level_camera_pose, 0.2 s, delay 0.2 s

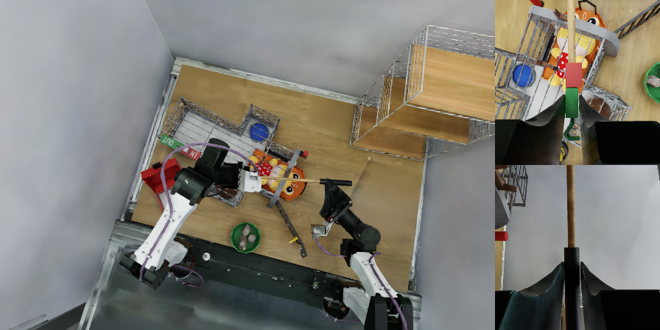R 262 883 112, -71 -13 70, -1 -98 -20, 18. L -4 874 137, 76 65 6, -8 18 -98, 14. Camera 1117, 0 98 19, 100 0 0
R565721278429487570499402480018 L499718284576565506492518402014

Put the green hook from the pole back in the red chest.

R566721278429488570499402481000 L492719284573568508493518402000
